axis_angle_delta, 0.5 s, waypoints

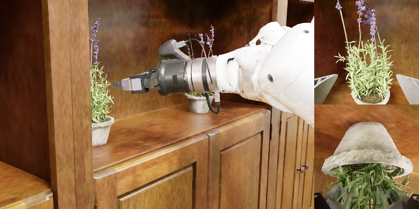R 626 -226 78, 71 40 -58, -49 87 0, 21. L 532 225 158, 94 33 -12, 33 -94 1, 85. Camera -91 884 284, 61 -76 -19, -78 -63 0

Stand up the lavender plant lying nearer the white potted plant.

right position: 0.0 0.0 -0.1; rotation: -0.11 0.99 0.03 0.6; gripper: 5.2
left position: 0.0 0.0 0.0; rotation: 0.14 0.99 0.06 0.9; gripper: 8.7
